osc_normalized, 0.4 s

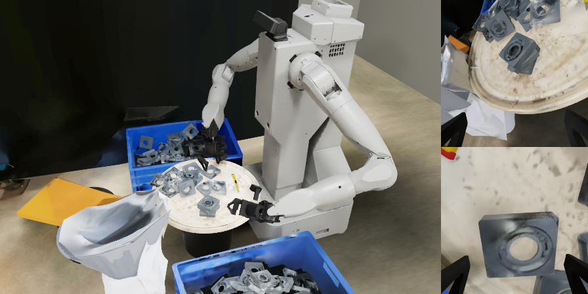R 346 -142 51, -3 8 -100, 91 41 1, 89. L 383 319 162, 31 -81 -50, -83 3 -56, 89. Camera 881 1502 1352, -28 -78 -56, -94 34 0

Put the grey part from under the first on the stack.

[0.008, 0.021, -0.123, -0.024, 0.018, 0.023, -1.00, 0.000, 0.000, 0.000, 0.000, 0.000, 0.000, -0.98]
